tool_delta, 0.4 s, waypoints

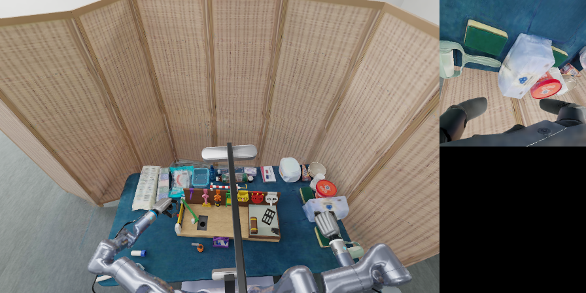R 493 1000 440, 38 82 42, -49 -21 85, 62, tips -15 88 131, -23 143 135, -28 81 85, -45 82 78, -63 85 72. L -270 1120 555, 71 70 -6, 15 -6 99, 16, tips -6 94 115, 14 115 144, 16 84 79, 34 90 74, 51 88 66. Camera 1252, -2 73 69, 100 2 0

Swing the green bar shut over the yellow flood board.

R500500500500500500506t500501500i500499500m500500500 L436492516504534520507t500500500i500500500
